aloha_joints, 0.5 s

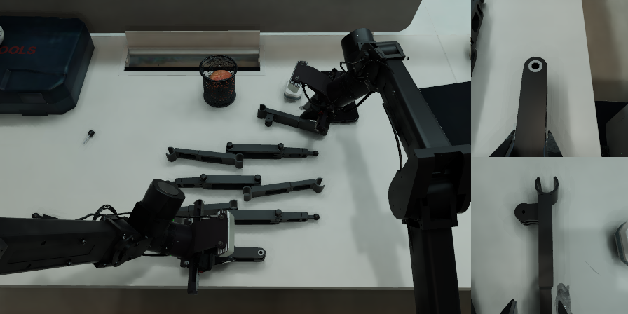R joints 9 149 144 -67 -32 -58, 540 -132 61, 14 55 -82, 95 -30 -4, 23. L joints -36 95 33 11 38 40, 217 20 30, 4 -79 -61, -100 -4 -1, 19. Camera 11 -12 724, 52 4 -85, 6 -100 -1
[-0.620, 1.650, 0.584, 0.193, 0.667, 0.702, 0.22, 0.161, 2.601, 2.512, -1.174, -0.554, -1.014, 0.26]

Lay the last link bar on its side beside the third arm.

[-0.620, 1.666, 0.587, 0.198, 0.647, 0.695, 0.00, 0.163, 2.593, 2.517, -1.152, -0.558, -1.013, 0.28]
